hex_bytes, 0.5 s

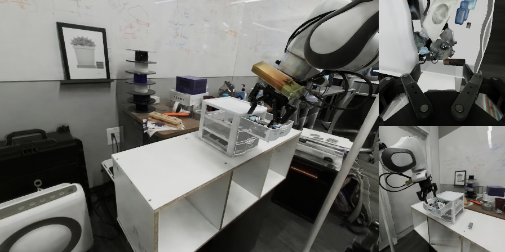R 244 196 567, -25 94 23, 55 33 -77, 79. Camera 359, 3 38 92, 100 -8 0

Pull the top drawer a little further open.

8028A382C69E8027F31DA
